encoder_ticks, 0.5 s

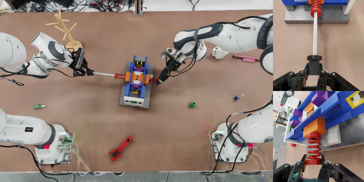R joints 9 24 24 -127 53 124 -77, 314 -115 102, -54 58 -61, 70 -10 -71, 34. L joints -6 2 -12 -149 -53 144 127, 384 330 104, -8 -49 -87, -99 15 1, 24. Camera -86 22 1039, 34 0 -94, -1 -100 0
2148,2319,2323,601,2649,3457,1168,34,1984,2066,1914,350,1442,3681,3498,24

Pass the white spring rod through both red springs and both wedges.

2148,2319,2323,601,2649,3458,1168,0,1966,2070,1896,347,1393,3698,3507,0
